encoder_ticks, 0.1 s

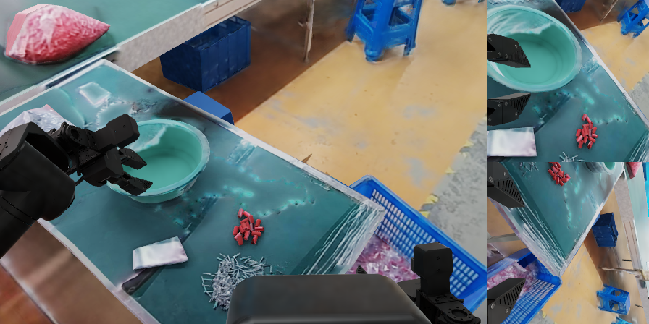R joints 33 -25 -18 -160 -57 64 -28, 365 -227 113, 79 14 -60, 16 -99 -2, 108. L joints -55 67 -42 -111 12 50 -59, 550 293 191, 47 -29 -83, -86 -35 -37, 44. Camera -26 47 862, 67 2 -74, 0 -100 -2
2419,1760,1845,230,1398,2775,1733,108,1425,2813,1567,784,2182,2617,1372,44

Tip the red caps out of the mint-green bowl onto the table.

done
